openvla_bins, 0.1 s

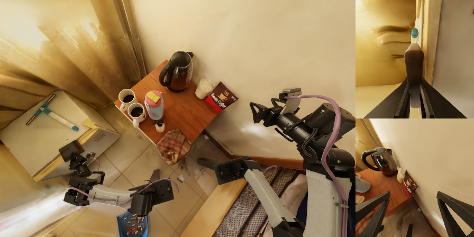R 331 -59 494, -24 -66 71, 97 -19 15, 90. L -660 230 818, -60 -78 18, -6 27 96, 13. Camera 743, 11 -24 -96

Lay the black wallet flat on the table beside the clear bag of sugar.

128 128 128 128 128 128 255 127 126 122 129 127 128 0
